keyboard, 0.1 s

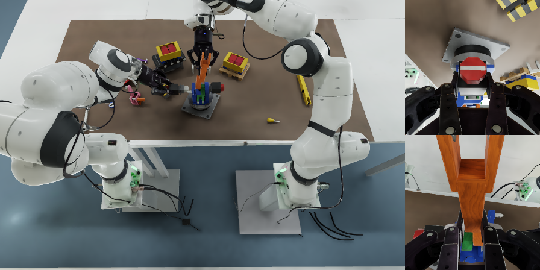R -13 759 638, -2 50 -87, -99 -14 -5, 23. L -155 849 627, 71 70 3, -3 0 100, 39. Camera 982, -2 91 42, 100 2 0

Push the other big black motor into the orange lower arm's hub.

R> a1 x23 L> x39
